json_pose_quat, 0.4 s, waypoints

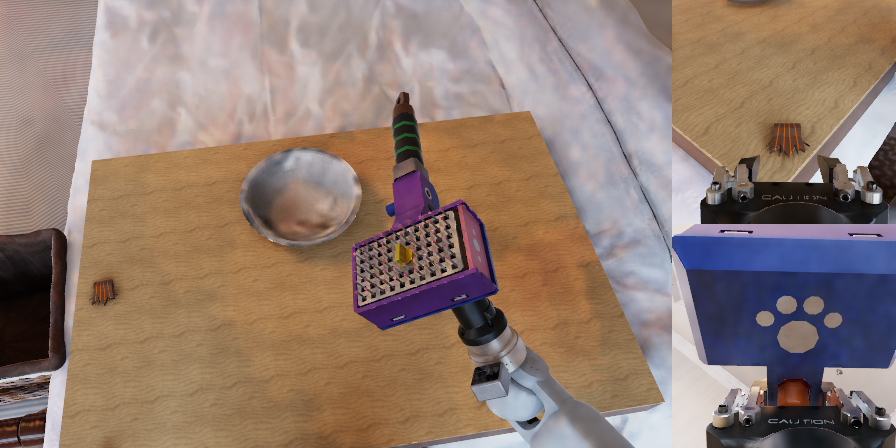R 461 -112 392, 56 52 64, 6 -80 60, 42. L 164 390 107, 58 -54 -61, -68 -74 0, 57. Camera 86 -6 977, 53 0 -85, 0 -100 0
{"right": {"position": [0.461, -0.112, 0.392], "rotation": [0.067, 0.286, 0.310, 0.904], "gripper": 0.042}, "left": {"position": [0.164, 0.390, 0.107], "rotation": [0.163, 0.835, -0.325, 0.413], "gripper": 0.057}}

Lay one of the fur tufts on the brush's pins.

{"right": {"rotation": [0.067, 0.285, 0.310, 0.905], "gripper": 0.028}, "left": {"position": [0.176, 0.379, 0.095], "gripper": 0.056}}
